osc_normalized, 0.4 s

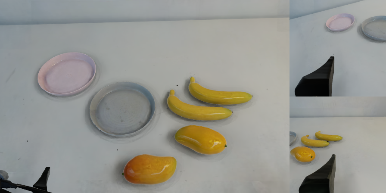R 178 -280 145, 94 8 -32, 8 -100 -2, 100. L 179 301 130, 89 0 -46, -11 -97 -22, 100. Camera 1 42 564, 62 3 -78, 1 -100 -4

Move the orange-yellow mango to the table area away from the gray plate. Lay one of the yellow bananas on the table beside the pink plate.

[0.005, 0.003, 0.002, -0.037, 0.034, 0.013, -1.00, 0.127, -0.088, 0.052, 0.183, 0.329, -0.228, -1.00]
